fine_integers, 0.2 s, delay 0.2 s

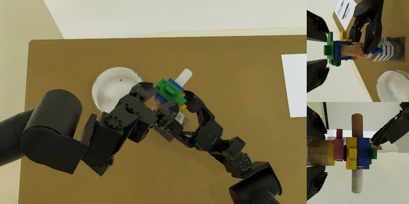R 417 -78 199, 68 69 26, 71 -70 1, 47. L 395 -60 318, 48 -50 -72, 71 70 0, 35. Camera 154 -16 1156, 27 -3 -96, -10 -100 0
41679,-7774,19941,-14875,-6335,-19460,4700,39519,-5988,31837,9325,22218,-3772,3523

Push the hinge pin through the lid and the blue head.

41655,-7776,19943,-14875,-6344,-19460,174,38327,-1265,31841,9035,23244,-3563,2930
